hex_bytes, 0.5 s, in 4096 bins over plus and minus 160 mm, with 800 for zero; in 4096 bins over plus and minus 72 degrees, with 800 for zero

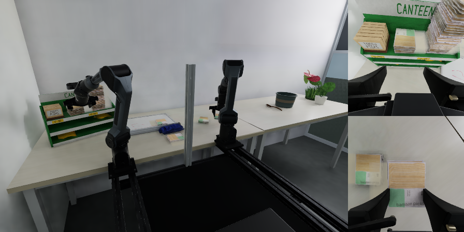R 347 449 1182, 8 95 29, 96 0 -26, 69. L -514 296 901, -49 66 57, 76 0 65, 87. Camera 519, 0 36 93, 100 -1 0

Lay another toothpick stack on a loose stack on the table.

85D67D8417FC8128086C18008008008028008041F5
